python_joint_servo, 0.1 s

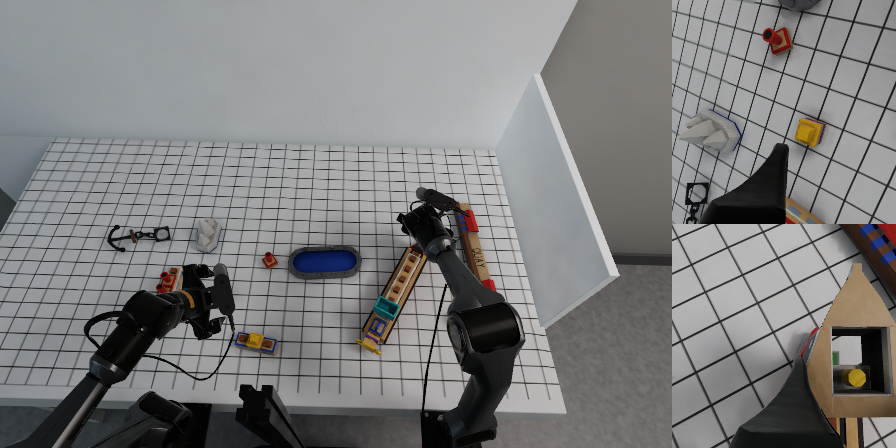R joints 14 103 -80 -26 52 57, 440 -260 132, 47 -24 -85, -49 -87 -2, 61. L joints -24 54 -47 6 56 51, 223 218 188, 49 -17 -85, -86 -28 -43, 87. Camera -101 -35 988, 54 0 -84, 3 -100 2
right.servo_j([0.252, 1.796, -1.400, -0.451, 0.902, 1.003])
right.gripper.move(0.061)
left.servo_j([-0.420, 0.937, -0.813, 0.102, 0.978, 0.887])
left.gripper.move(0.087)

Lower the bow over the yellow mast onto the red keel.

right.servo_j([0.256, 1.823, -1.370, -0.462, 0.868, 1.023])
right.gripper.move(0.049)
left.gripper.move(0.086)
